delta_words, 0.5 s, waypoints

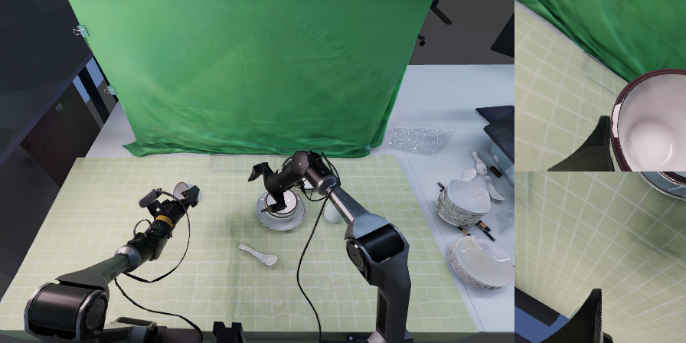R 1 703 489, -55 82 13, 38 39 -84, 98. L -226 711 492, 25 32 91, 76 -65 3, 74. Camera 875, -1 77 64, 100 1 0

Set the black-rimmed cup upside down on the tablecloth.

R left 53 up 22 away 3 tipnear 2 ccw 2 tipleft 15 open 1 L right 16 up 19 away 1 tipaway 4 cw 1 tipright 14 close 41
